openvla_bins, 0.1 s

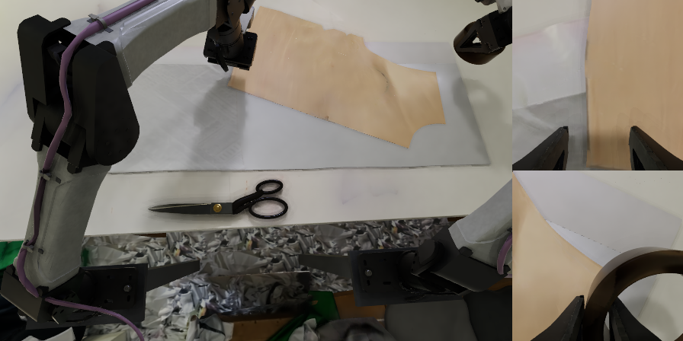R 462 -276 563, -19 -1 98, 90 -40 17, 16. L -50 -259 611, 4 -2 100, 98 21 -3, 40. Camera 555, 2 -30 -96

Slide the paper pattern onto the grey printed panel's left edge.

128 128 128 128 128 128 0 127 128 129 128 128 128 110
